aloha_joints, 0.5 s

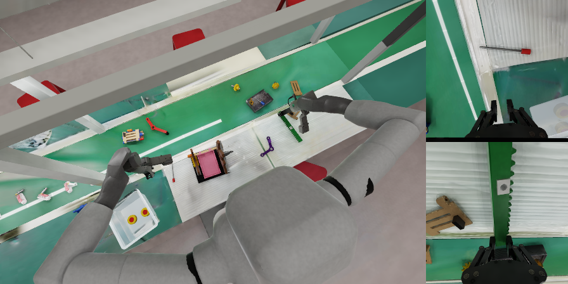R joints 76 77 -114 -88 -83 -34 7, 371 -468 40, 26 2 -96, -5 100 1, 19. L joints -90 63 116 -100 -13 27 -60, 379 299 99, 0 -5 -100, -99 14 -1, 18. Camera 129 95 1014, 26 -13 -96, -45 -89 0
[-1.568, 1.097, 2.022, -1.744, -0.223, 0.470, -1.043, 0.25, 1.323, 1.352, -1.998, -1.540, -1.440, -0.596, 0.114, 0.26]

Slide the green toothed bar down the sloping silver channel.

[-1.568, 1.097, 2.022, -1.744, -0.223, 0.470, -1.043, 0.24, 1.296, 1.336, -2.009, -1.497, -1.439, -0.552, 0.061, 0.00]
